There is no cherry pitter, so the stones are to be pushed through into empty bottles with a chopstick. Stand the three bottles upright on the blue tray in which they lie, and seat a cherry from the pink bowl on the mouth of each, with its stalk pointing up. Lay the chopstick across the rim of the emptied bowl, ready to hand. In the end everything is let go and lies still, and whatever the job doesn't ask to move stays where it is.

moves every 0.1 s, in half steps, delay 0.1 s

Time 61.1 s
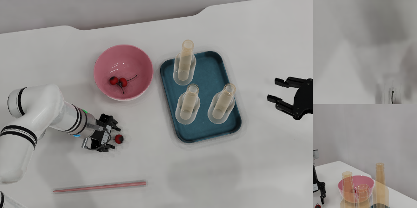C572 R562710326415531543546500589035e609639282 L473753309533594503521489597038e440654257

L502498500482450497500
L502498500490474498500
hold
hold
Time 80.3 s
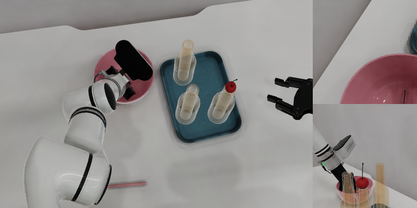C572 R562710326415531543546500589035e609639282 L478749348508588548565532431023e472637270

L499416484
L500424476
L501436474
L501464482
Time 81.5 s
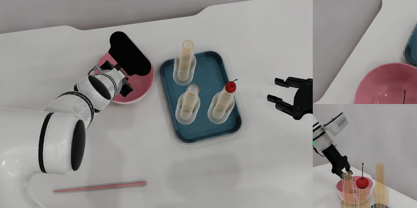C572 R562710326415531543546500589035e609639282 L478731343508587549566532432023e465611274

L511480498505498493500
L521458494510496488500
L533428486516492479500
L546410480521492473500
L551398479522492469500
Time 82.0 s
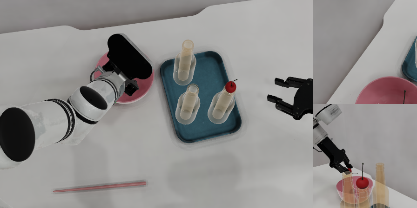C572 R562710326415531543546500589035e609639282 L484720341515581557570532436023e452608273

L551400477522494469500
L551412475522494469500
L554426469520496469500
L555450465518496469500e460550485
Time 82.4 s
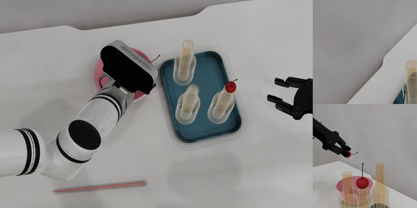C572 R562710326415531543546500589035e609639282 L495701337528566570579525444023e434609267

L553464465518496469500e470570486
L552486461518500471500
L550496462516500468500
L540506469514498466500
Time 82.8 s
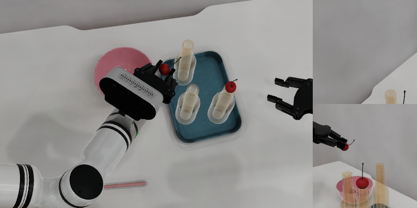C572 R562710326415531543546500589035e609639282 L505693330540548578584515448023e428624263

L538508472516500466500
L528512481516500468500
L526516482514500468500
L523520486514502470500
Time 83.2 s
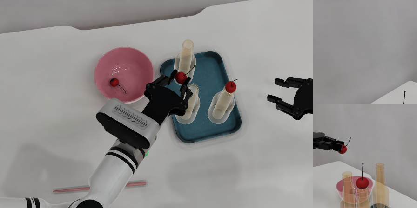C572 R562710326415531543546500589035e609639282 L513693326549526583586500449023e425645254

L522522490516504470500
L517526495516506470500
L517528497515508472500
L510524502516506477500
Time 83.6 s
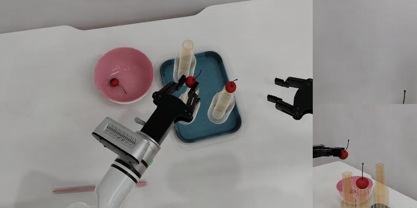C572 R562710326415531543546500589035e609639282 L517696325557502582581482445023e432660245

L510520502514506480500
L508518501511506484500
L508516503508504489500
L509514504507502493500
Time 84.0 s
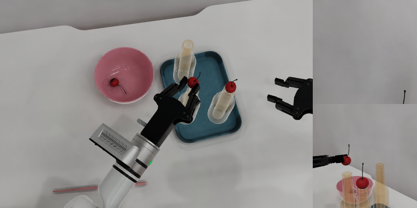C572 R562710326415531543546500589035e609639282 L518699326558489580577476441023e441666244

L509512504505504493500
L508510501
L504506499
L505502497
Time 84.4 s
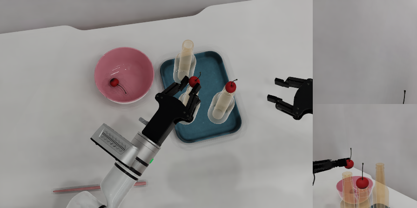C572 R562710326415531543546500589035e609639282 L518701327559484579575475439023e448669244

L505502497
L504502499
L505502497
hold
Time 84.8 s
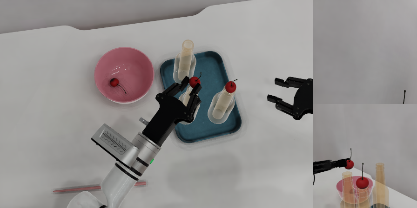C572 R562710326415531543546500589035e609639282 L519701327559484579575475439023e449669244

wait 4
L498504498498500498500
L497510495499498494500
L497512495
L497512495498498498500
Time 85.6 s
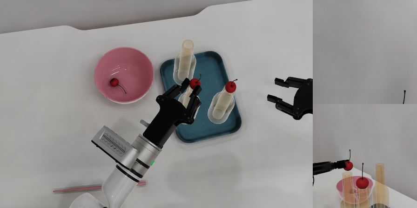C572 R562710326415531543546500589035e609639282 L519703326559483579574473439023e452671242

L494514497499500496500
L496512499
L500508500
hold
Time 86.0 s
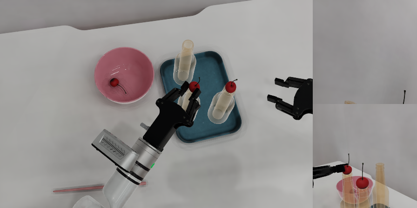C572 R562710326415531543546500589035e609639282 L519704325558482579574471439023e456672240

hold
hold
hold
L498500500498498500514
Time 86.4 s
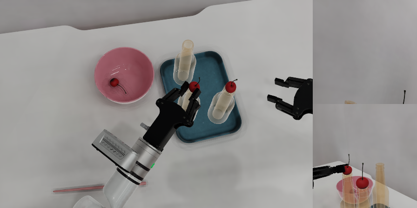C572 R562710326415531543546500589035e609639282 L519705325558482579574471439023e456673240

L498500500498498500511
L482496487498498500507
L466490474
L447502476490494508500
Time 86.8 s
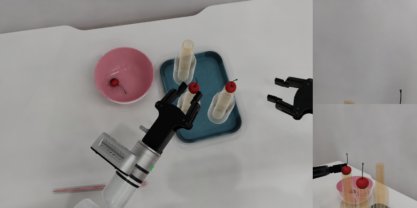C572 R562710326415531543546500589035e609639282 L517704323558483580574471440034e451672240

L435518486484490520500
L456514494488494512500
L460516505487494514500
L449530511482490523500
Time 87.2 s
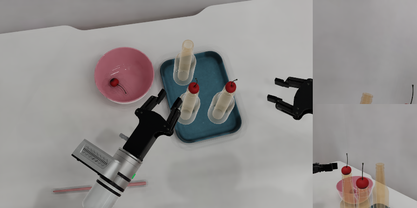C572 R562710326415531543546500589035e609639282 L507707321555495583580475445034e436667240

L457520511485492516500
L464518508485494516500e459478489
L455530514483492525500e455474488
L461520513487492516500
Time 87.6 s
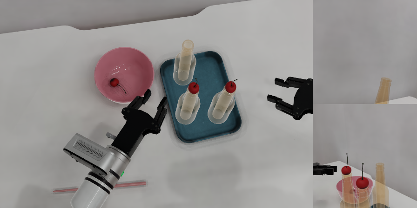C572 R562710326415531543546500589035e609639282 L498713323549512586586483453034e427661239

L468518508485494516500
L459528511479494525500
L450528515477492528500
L461520513477494526500
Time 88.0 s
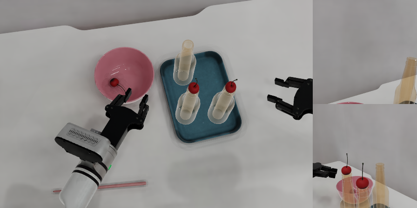C572 R562710326415531543546500589035e609639282 L487720327540531587592493461034e422656239

L472516509475494526500
L476514508475496526500
L485510505475498524500
L483510503475498528500
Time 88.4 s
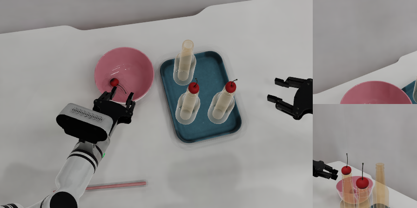C572 R562710326415531543546500589035e609639282 L479726329526553581594505466034e421646248

L489506502475498528500
L491504503475500528500
L492506501473502528500
L489506502473502528500
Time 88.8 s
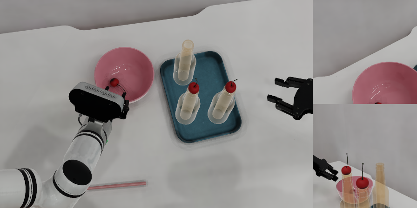C572 R562710326415531543546500589035e609639282 L475729330511571570593518467034e429632262

L498500502485502516500
L502502500486504512500
L496512489479504515500
L498504498481504515500
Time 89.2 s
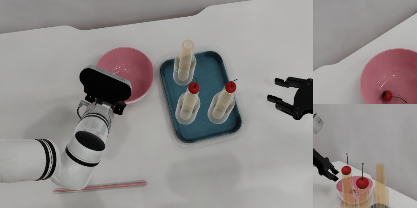C572 R562710326415531543546500589035e609639282 L471730331500580559590525465034e439622270

L501506496486504512500
L499508496490502508500
L495510495491502506500
L499508492491504504500
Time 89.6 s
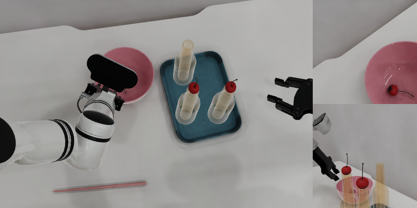C572 R562710326415531543546500589035e609639282 L469731333493585553588529464034e448617273

L505504493496504501500
L508504489
L508504487
L506504487
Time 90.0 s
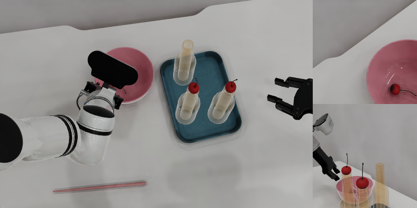C572 R562710326415531543546500589035e609639282 L469731333492585552588530463034e449616273

L506504487
L503502492
L503500496
hold
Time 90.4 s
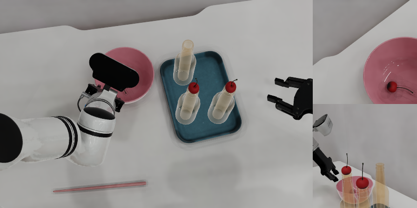C572 R562710326415531543546500589035e609639282 L469732332493586551587530461034e450616273

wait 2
L507502519500498500495
L511506541502498500495
L516508558
L516510560502496502500
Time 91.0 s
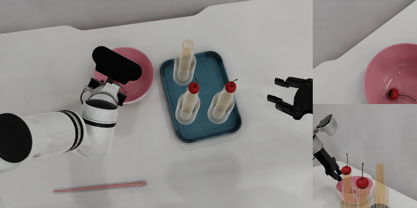C572 R562710326415531543546500589035e609639282 L471733337493586551587530462029e453618273

L514514555502494500500
L514522545504496501500
L507532528
L505536515502496500500
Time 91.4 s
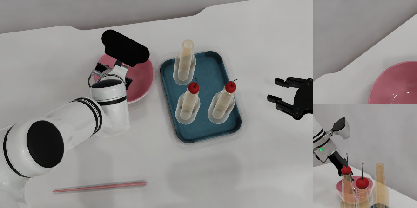C572 R562710326415531543546500589035e609639282 L473736347491585552587532463029e460625274

L501534506502494500500
L502532502
L500530500502498500500
L500526500502496500500
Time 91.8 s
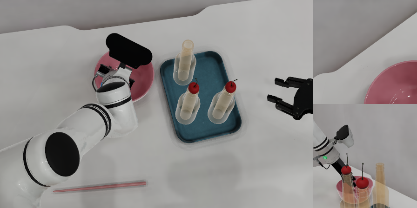C572 R562710326415531543546500589035e609639282 L473742349489584553588533466029e463634272

L502526500
L500526500
L498526500
L502524502
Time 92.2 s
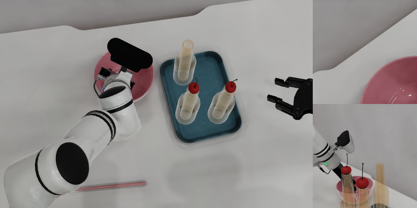C572 R562710326415531543546500589035e609639282 L473748349488584553588534467029e466641269

L502522502
L502520502
L500518500
L501512496
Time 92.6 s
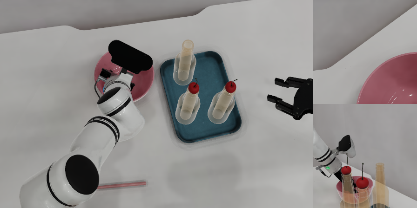C572 R562710326415531543546500589035e609639282 L473751350488584553588534466029e468646266

L499508494
L497506493
L493504493
L493502495
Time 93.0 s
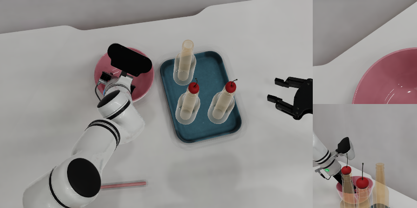C572 R562710326415531543546500589035e609639282 L473753348488584553589532468029e468648266

L495502495
hold
hold
hold
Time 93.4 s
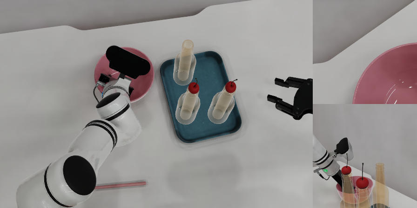C572 R562710326415531543546500589035e609639282 L472753348488584553589533467029e467647266

hold
L500500500500500500495
L500500500500500500495
L500500500500500500494
L500500500500500500494
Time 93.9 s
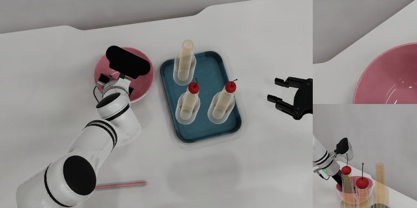C572 R562710326415531543546500589035e609639282 L472753348488584553589533467024e467647266

L500500500500500500494
L500500500500500500494
L500500500500500500495
L500500500500500500495
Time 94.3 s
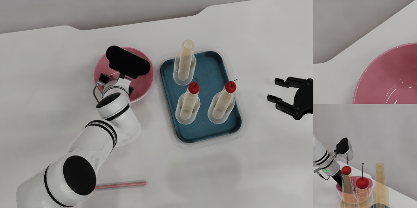C572 R562710326415531543546500589035e609639282 L472753348488584553589533467022e466645267

L502478502500500500507
L505454505
L498418500
L496398487500500502500
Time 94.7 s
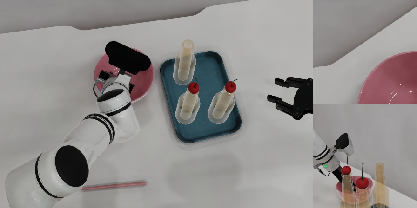C572 R562710326415531543546500589035e609639282 L473747348489584553590532469022e464639270

L486422463502498502500
L482458442502492498500
L481482427498492500500
L478490433500490500500
